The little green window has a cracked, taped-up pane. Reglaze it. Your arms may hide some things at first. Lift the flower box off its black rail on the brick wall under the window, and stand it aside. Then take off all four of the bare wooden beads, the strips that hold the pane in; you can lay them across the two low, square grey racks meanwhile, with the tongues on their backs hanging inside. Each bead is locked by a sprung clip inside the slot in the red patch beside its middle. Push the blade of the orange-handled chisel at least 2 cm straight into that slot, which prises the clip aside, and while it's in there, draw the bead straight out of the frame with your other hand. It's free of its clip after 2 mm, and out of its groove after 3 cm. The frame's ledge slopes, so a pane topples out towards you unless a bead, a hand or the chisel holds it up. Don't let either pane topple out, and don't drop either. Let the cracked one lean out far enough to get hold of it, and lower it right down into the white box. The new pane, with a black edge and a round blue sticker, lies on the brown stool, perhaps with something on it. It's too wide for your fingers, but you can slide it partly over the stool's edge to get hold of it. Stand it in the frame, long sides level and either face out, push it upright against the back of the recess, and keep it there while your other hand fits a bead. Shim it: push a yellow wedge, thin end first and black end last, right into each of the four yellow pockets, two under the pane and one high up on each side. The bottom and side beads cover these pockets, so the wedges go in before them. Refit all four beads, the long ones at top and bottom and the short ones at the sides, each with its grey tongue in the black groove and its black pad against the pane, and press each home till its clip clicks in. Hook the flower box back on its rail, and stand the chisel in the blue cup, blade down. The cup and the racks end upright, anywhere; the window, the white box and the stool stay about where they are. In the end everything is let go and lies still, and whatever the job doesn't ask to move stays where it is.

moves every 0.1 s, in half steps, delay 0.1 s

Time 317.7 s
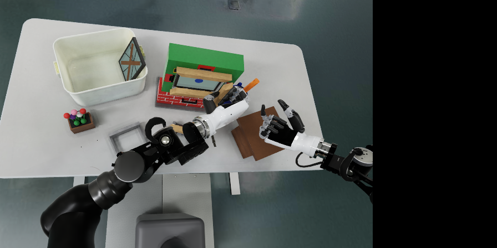C568 R589629314474482595465593509048e660585229 L555636323505555583600500494018e470629243

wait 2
L500500510
L499500518
L499500514
L499500514
L499500514
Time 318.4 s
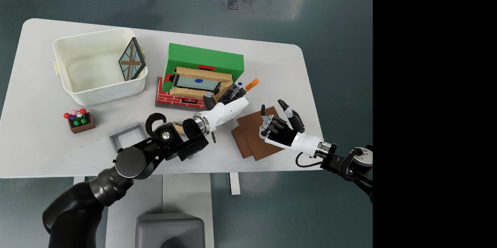C568 R589629314474482595465593509048e660585229 L555636325505555583600500494018e470628245

L499498514
L499498512
L500500510e510504498
L500500510e510506498
L499500512
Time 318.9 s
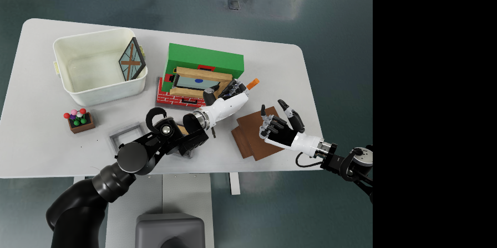C568 R589629314474482595465593509048e660585229 L555636328505555583600500494018e472628246

L500500508
L498500504
L498500504
L498500504
L498500504
L498500504
L498500502
L496500502
L496500502
L498500502
L498498502
L498500502
L498500502
hold
L498500498
L496500494
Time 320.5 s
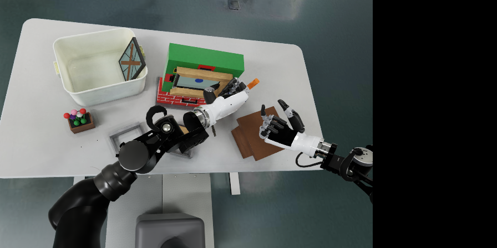C568 R589629314474482595465593509048e660585229 L555636329505555583600500494018e473628246

L498500490
L498500494
hold
hold
hold
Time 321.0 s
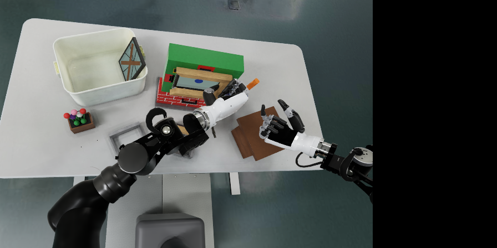C568 R589629314474482595465593509048e660585229 L555636328505555583600500494018e472628245

L500500498500500500520
L500500498500500500520
L500500498500500500513
L502502496
L502502496
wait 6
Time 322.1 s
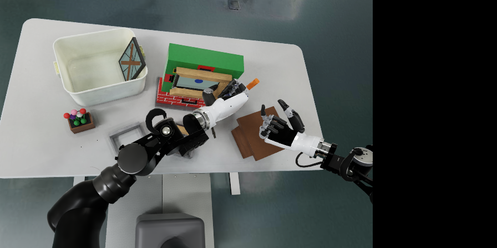C568 R589629314474482595465593509048e660585229 L555636328505555583600500494028e472629245

L501498488500500500506
L499496480500500500506
L497498480
L497498484
L499500488
L498500490
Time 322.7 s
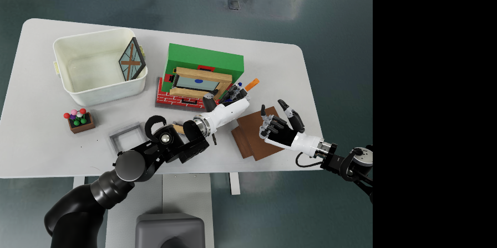C568 R589629314474482595465593509048e660585229 L555635323505555583600500494031e471630243

L496500492
L496498492
L496498492
L498500494
hold
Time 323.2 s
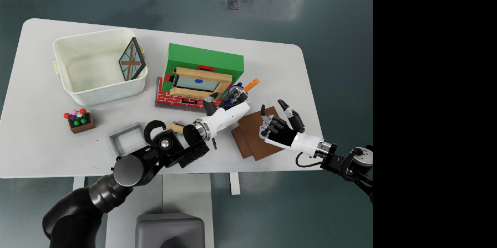C568 R589629314474482595465593509048e660585229 L555635321505555583600500494031e470630242

hold
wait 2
L498500492514506511500
L497500484525512521500
L497502488527514523500
L494504496525514523500
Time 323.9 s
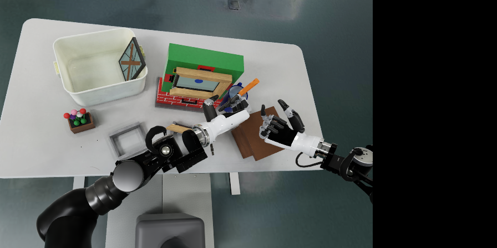C568 R589629314474482595465593509048e660585229 L555635318505545589599511489031e467630242

L496506496525516523500
L494506496527516525500e471472515
L492508496527516525500e471472515
L490504500527516525500
L492510498525516523500
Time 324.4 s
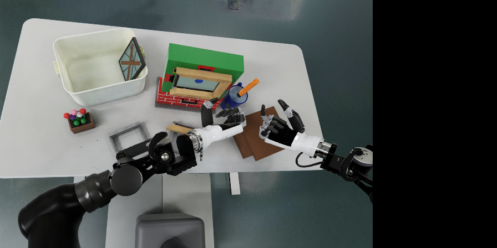C568 R589629314474482595465593509048e660585229 L554637316511525596591536480031e461625244

L492510498525516523500
L492512496525516525500
L490510496525518525500
L490510496525518523500
L490510500525518523500
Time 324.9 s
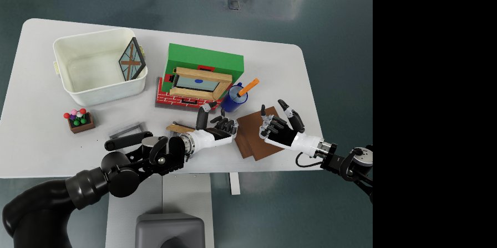C568 R589629314474482595465593509048e660585229 L553641314523506597577559478031e457620246

L490510498525518523500
L490508500525518523500
L490508498525518523500
L490506500525518523500
L490506500525518523500
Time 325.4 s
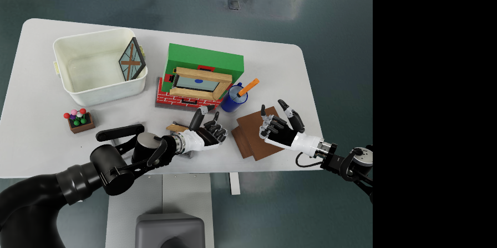C568 R589629314474482595465593509048e660585229 L551644312540491591559578482031e453614248

L490504500525520523500
L492504500523520523500
L492504502525518523500
L492504500525520523500
L492504500523520523500
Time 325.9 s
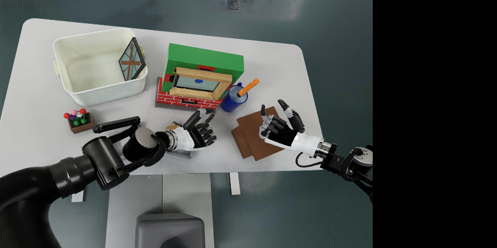C568 R589629314474482595465593509048e660585229 L550646311559482579538592492031e452607250

L492502502525520523500
L494502500525520521500
L494502502523520521500
L494502502523520523500
L494500502525520523500
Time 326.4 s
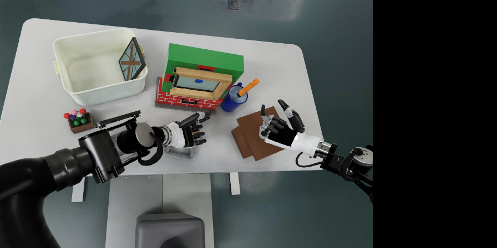C568 R589629314474482595465593509048e660585229 L548649309577482562518598507031e452601253

L494502502525520523500
L492502502523520523500
L494502502523520523500
L494502502525520523500
L494502502525520523500
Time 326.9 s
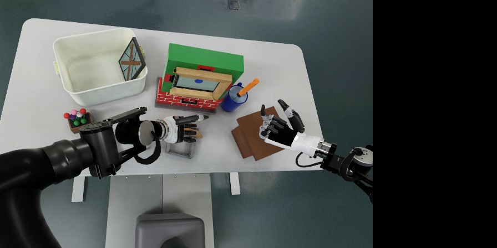C568 R589629314474482595465593509048e660585229 L546651309590489542499596526031e453594256

L496502500523520523500
L498502500523520523500
L498502498523522523500
L498502498523522523500
L498502500523522521500
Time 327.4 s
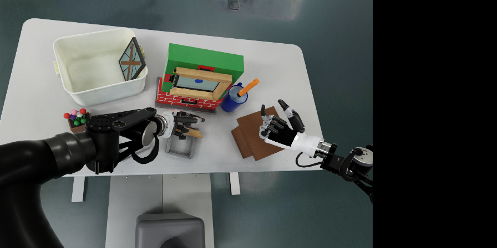C568 R589629314474482595465593509048e660585229 L543654308597503524486587547031e455588258

L500504500523520521500e510486506
L498504500523520523500
L498506496523520523500
L498506498523522523500
L500506498523522523500
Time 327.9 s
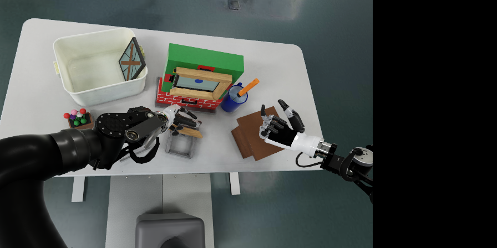C568 R589629314474482595465593509048e660585229 L541656308598521508480571568031e458583259

L500506498523522523500
L500506496523522523500
L498506496523522523500
L498506496521522523500
L498506498521522523500
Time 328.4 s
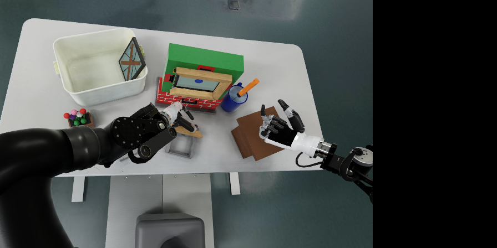C568 R589629314474482595465593509048e660585229 L539660307591541495481551584031e463578261

L498506498523524523500
L498508498523524523500
L498508498521524521500
L498506496521524521500
L498506498523522523500
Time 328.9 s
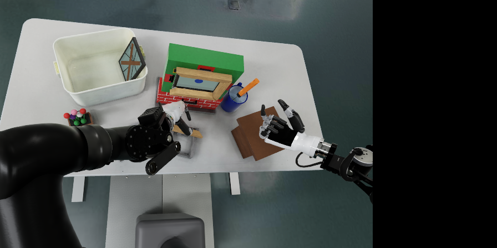C568 R589629314474482595465593509048e660585229 L537663307578561487492530595031e468573262

L498504498521522523500
L500504498519522519500e518494503
L502500500514514511500e506500502
L498504498511514513500
L496506498517520517500
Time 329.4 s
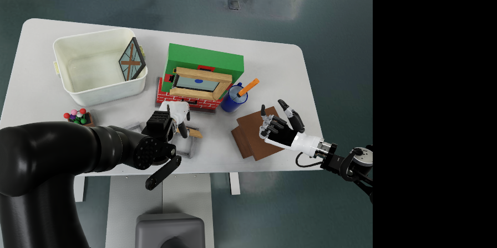C568 R589629314474482595465593509048e660585229 L535664306564575486505514599031e473571263

L498502500519522519500
L498502498519522519500
L504500500512514511500e508500500
L506498498e498504500
hold
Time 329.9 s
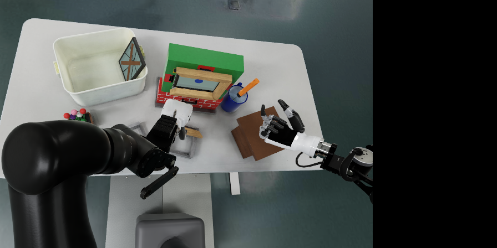C568 R589629314474482595465593509048e660585229 L535665306552585488520502598031e477569263

hold
hold
hold
L504516496502498502500
L508528494504498504500
L513532489504502506500
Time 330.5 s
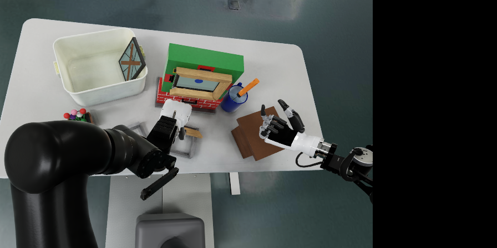C568 R589629314474482595465593509048e660585229 L534667306551585489518502598031e477570264

L512526491
L508514492e498522504
L504514496e490522502
L498516498
L502516498
